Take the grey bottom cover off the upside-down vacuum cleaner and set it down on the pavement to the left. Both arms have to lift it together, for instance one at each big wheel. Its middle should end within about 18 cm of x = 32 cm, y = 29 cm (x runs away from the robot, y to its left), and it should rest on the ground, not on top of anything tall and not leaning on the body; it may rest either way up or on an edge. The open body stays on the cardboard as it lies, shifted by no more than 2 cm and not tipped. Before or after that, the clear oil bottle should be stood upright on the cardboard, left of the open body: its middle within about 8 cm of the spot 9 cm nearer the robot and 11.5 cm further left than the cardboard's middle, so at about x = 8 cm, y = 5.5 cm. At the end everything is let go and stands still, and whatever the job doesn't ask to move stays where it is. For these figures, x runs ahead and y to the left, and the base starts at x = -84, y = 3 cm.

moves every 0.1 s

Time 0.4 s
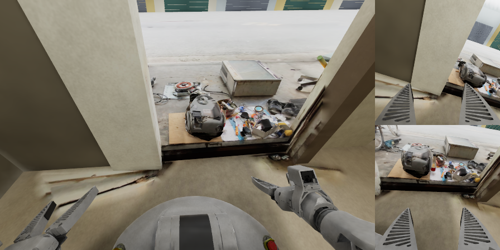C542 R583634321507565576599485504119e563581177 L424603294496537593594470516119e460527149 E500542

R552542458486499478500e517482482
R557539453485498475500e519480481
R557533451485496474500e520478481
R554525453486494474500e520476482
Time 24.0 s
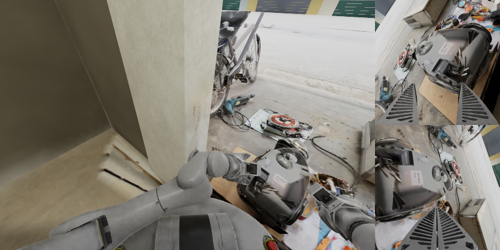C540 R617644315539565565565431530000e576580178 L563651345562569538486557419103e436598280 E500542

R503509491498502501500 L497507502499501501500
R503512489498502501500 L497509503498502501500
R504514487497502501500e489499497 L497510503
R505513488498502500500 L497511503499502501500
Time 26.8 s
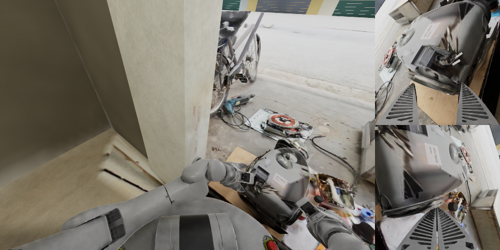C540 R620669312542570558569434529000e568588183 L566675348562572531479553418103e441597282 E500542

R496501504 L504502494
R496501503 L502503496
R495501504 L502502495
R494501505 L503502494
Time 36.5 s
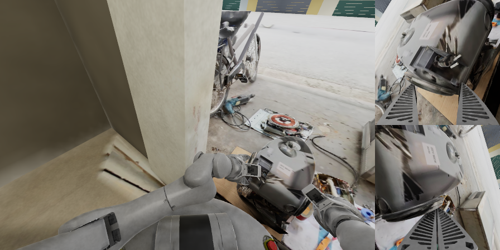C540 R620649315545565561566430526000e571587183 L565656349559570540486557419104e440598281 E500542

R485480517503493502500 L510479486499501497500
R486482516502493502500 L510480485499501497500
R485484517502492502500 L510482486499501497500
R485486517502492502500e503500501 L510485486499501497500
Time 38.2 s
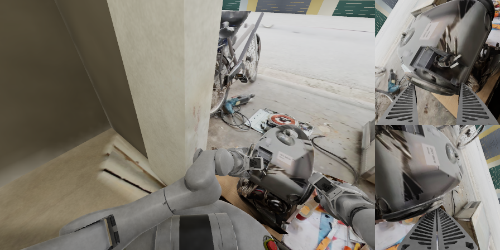C540 R620639323540563567562428530000e575587184 L563646351557568546495559420104e440598280 E500542

R484495518501493502500 L510492488499500498500
R484494521501492502500 L509491489499499498500
R484496519501492503500 L510492488
R483498519501492503500 L510495488499500498500
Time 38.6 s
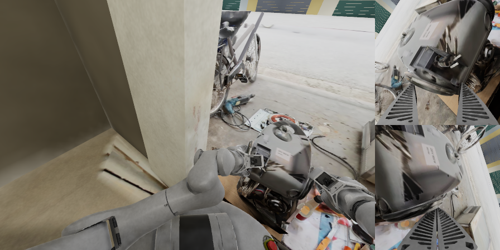C540 R620636327536562570561428533000e579588186 L562644352555567550500560420104e442599280 E500542

R483499520501491502500 L510496489499499498500
R483499522501491502500 L510496490499499498500
R482500522500491503500 L510496491499499498500
R482500522500490503500 L510497491499499498500
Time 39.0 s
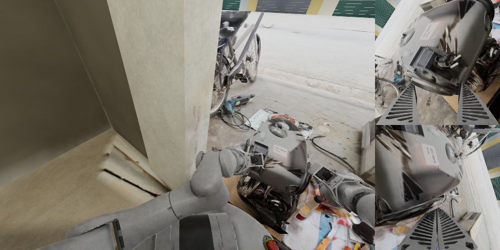C540 R620635333531562572558427537000e582589189 L561643354552566554506560420104e444599279 E500542

R482500517500492503500 L511497490
R481502516500492503500 L511499490499500499500
R480502519500492503500 L510499491499499499500
R480502521500491502500 L510499492499499498500
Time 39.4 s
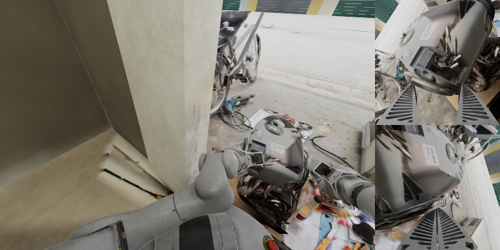C540 R620635338527562574556427540000e586591193 L559643356549566557510560421104e446600278 E500542

R479502522500490502500 L510499493499499498500
R479502521500490503500 L510500493499499498500e511506488
R479502521500490503500 L510499494499499498500e513507487
R480502516500492503500 L512499490499500498500
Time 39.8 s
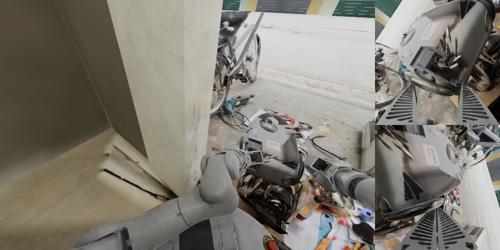C540 R619636344522562575553428545000e589592197 L557644358545566560516560422104e449602275 E500542

R481502516500493502500 L513499491499501499500
R479502518500492503500 L511500493499500499500
R478501520500491503500 L510499494499499498500e511504489
R478500520500490502500 L511499494500499498500e512505486
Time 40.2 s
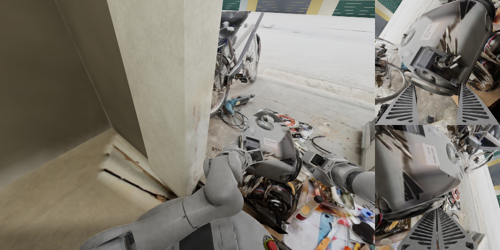C540 R618636349518562576550428548000e592593201 L556644359541566563521560423104e452602273 E500542

R479501519500491502500 L512500493499500498500
R479502519500491502500 L512499494499500498500
R479500515500492503500 L512499493
R478500515500492503500 L512499493499500498500e512504487
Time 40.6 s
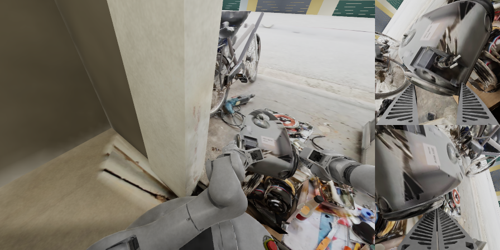C540 R617636355513563577547428551000e596594206 L555644361538565565525560424104e455603271 E500542

R477501517500491502500 L511499495499500498500e514504485
R478501518500491502500 L513500494499500498500
R478502518499492502500 L513499494499500498500
R477501518499491502500 L512499495499500498500
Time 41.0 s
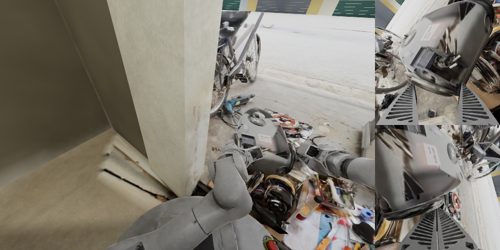C540 R617637360509563577543428554000e599594211 L554644363535565567530560426104e459604267 E500542

R475501519500491502500 L510500496499499499500
R476501514500492502500 L511500495e511502489
R476501513500492502500 L512500495499500498500e511502487
R477502514499492502500 L513501494499500498500
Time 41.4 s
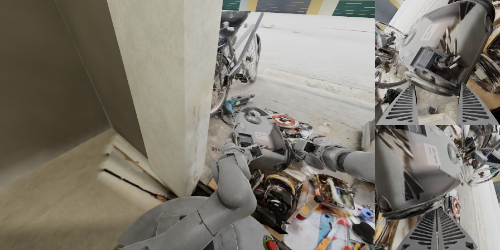C540 R615636365505563577540428556000e601595216 L552644365531565569534561428104e462604265 E500542

R476502516499491502500 L512500496500500498500
R474502517500491502500 L511500497499500498500
R474502517499491502500 L511501497499500498500
R474502516499491502500 L511500497499500498500
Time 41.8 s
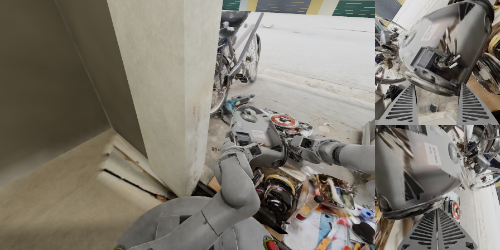C540 R613637371501564577536428559000e604595221 L550644367528564571538561430104e465604263 E500542

R476501512500492502500 L513499495
R475502511500492502500 L513500495499501498500e510500491
R474502513499492502500 L512500497499500498500e511500490
R475501516499492502500 L513499498500500498500
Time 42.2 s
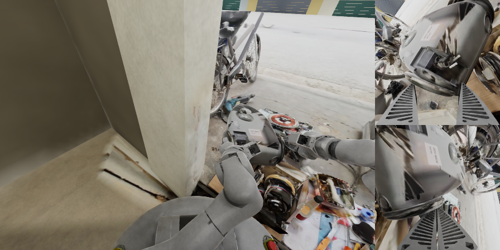C540 R611637376497564576532428562000e606594226 L549645368524565572542560432104e468604262 E500542

R476501516499492501500 L514498499500500498500
R475501515500491501500 L513498499500500498500
R474501514500491502500 L513499498500500497500
R475501510499492502500 L513499497
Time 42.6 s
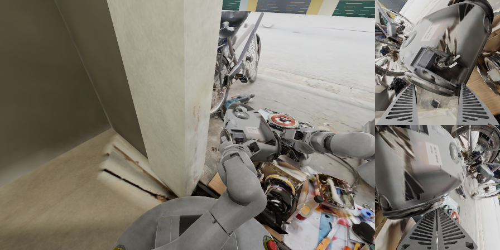C540 R609637382493565576527428564000e608594232 L547645371521563574545561435104e470603261 E500542

R475501510499493502500 L514499497499501497500
R475502512499492501500 L514499498499500498500
R474502513499492501500 L514500499499500497500
R474502513499492502500 L514499499499500497500
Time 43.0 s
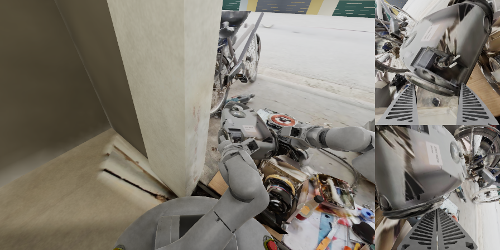C540 R607637387491565575523428565000e609593238 L546645372518563575549561437104e472603260 E500542

R474502513499492502500 L514499500500500497500
R475502513499491501500 L514499500500500497500
R476502508499492502500 L515499498500502497500
R477503507499493502500 L516499498499502497500e502498504
